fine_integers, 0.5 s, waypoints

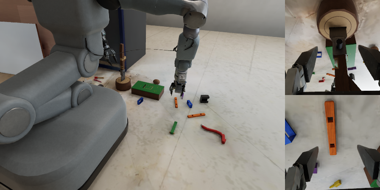R 359 -459 74, 24 10 -97, -29 96 3, 62. L 416 87 205, -8 -50 -86, 99 -14 -1, 63. Camera -670 -640 755, 76 33 -56, 40 -92 0
35929,-45853,7435,-4190,28543,966,6239,41620,8741,20476,20693,17967,-5768,6293

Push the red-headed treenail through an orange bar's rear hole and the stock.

35605,-46976,7075,-4393,28481,651,6281,41724,8955,20379,20696,18014,-5717,6246
